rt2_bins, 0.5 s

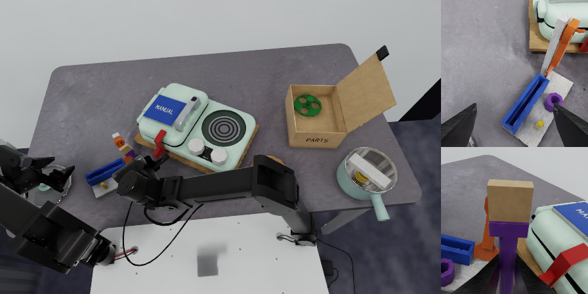R 234 181 169, 84 41 -36, 50 -84 21, 14. L 222 387 199, 69 -38 -61, -48 -88 0, 71. Camera -146 -44 865, 50 -3 -87, -9 -100 -1

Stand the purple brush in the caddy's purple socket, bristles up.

0 127 172 113 154 130 133 255 128 128 128 128 128 128 46
